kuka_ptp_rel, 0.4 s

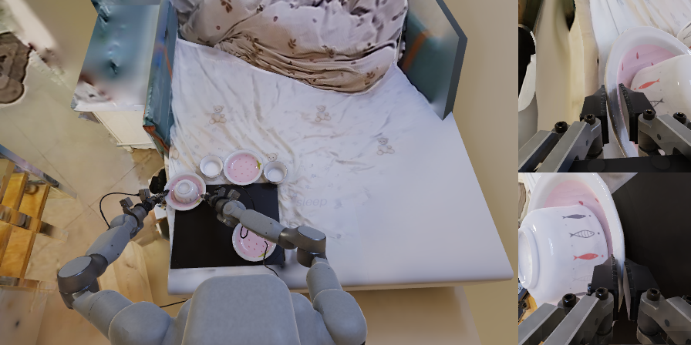R joints -20 88 -51 50 126 1 17, 568 221 33, 47 58 -67, -24 -64 -72, 9. L joints 22 -39 55 -48 -109 2 26, 598 397 36, 71 -37 -60, 0 -85 53, 11. Camera 60 -20 1367, 43 -3 -90, -4 -100 1

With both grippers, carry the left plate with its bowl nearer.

R: PTP_REL {A1 -1.58, A2 -7.83, A3 -1.79, A4 18.65, A5 -3.03, A6 9.10, A7 7.71}
R: GRIP(0.0)
L: PTP_REL {A1 3.82, A2 9.24, A3 -0.59, A4 -15.26, A5 -1.42, A6 -7.04, A7 -1.92}
L: GRIP(0.0)
